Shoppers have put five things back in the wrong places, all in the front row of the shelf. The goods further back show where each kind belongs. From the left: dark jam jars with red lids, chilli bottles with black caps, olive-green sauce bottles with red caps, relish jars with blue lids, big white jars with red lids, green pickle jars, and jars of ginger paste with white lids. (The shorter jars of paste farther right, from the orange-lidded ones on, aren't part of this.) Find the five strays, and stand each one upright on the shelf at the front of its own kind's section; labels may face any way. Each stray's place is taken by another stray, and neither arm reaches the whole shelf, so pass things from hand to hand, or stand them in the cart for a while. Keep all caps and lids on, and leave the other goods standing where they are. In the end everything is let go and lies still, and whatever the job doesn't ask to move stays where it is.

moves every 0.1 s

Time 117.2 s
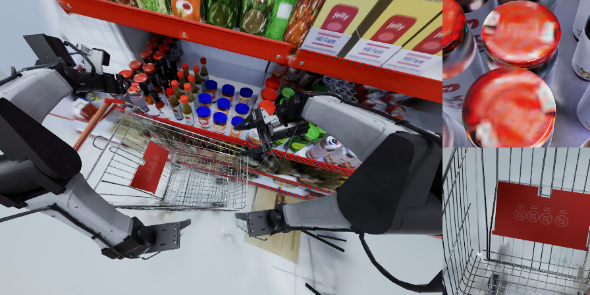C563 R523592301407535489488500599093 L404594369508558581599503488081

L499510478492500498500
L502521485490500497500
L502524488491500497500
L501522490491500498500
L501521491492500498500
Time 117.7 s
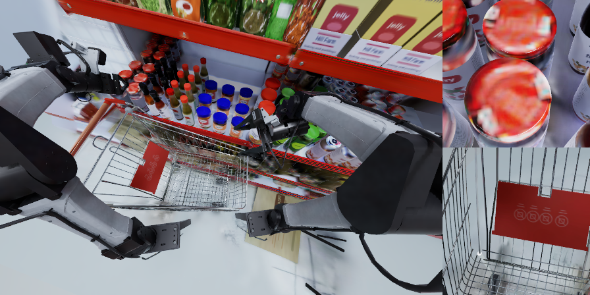C563 R523592301407535489488500599093 L404594366508560580599502488081

L500519491493500499500
L500517493494500499500
L499515494495500499500
L498510496496499499500
L498507499
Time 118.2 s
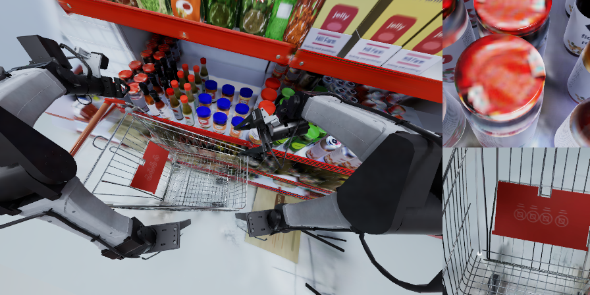C563 R523592301407535489488500599093 L405597364510563577599500487081

L498506500
L498504501
L498503502
L498503502
L498503502
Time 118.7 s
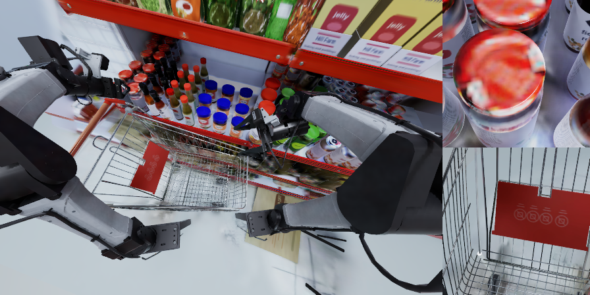C563 R523592301407535489488500599093 L405598364510564576599500488081

L498502502
hold
L499497501
L500496501
L500496501
L500496501
L500496501
L500496501
L500497501
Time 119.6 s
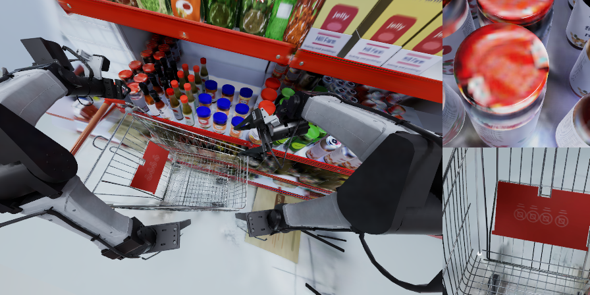C563 R523592301407535489488500599093 L404599364509565576599500488081

L500497501
L500497501
L500498501
hold
hold
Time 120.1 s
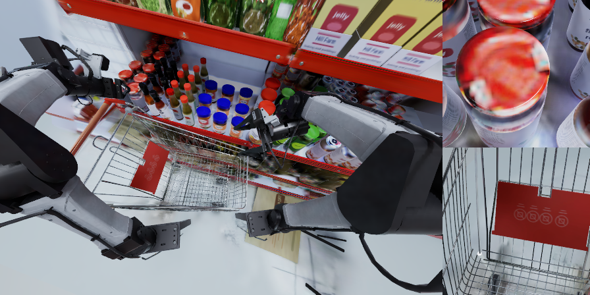C563 R523592301407535489488500599093 L404598364509564576599500488081

hold
hold
hold
hold
hold
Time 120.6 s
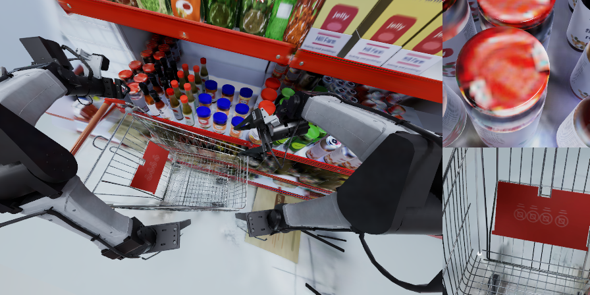C563 R523592301407535489488500599093 L404598364509564576599500488081

done
